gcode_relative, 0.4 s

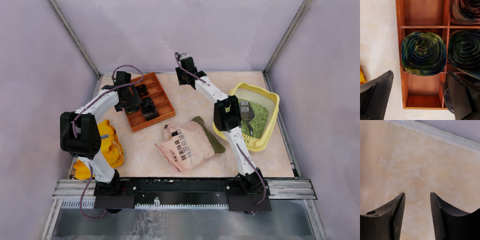R 618 -22 92, 76 25 -60, 33 -95 2, 39. L 421 282 109, 50 22 -83, 41 -91 0, 80. Camera -117 -26 874, 50 3 -87, 0 -100 -4

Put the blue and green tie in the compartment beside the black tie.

T1 G91 G1 X0.7 Y-3.4 Z-6.3 A-0.1 B0.5 C-0.1 S38.9
T2 G91 G1 X0.1 Y-0.4 Z1.0 A-0.1 B-0.3 C-0.2 S80.2
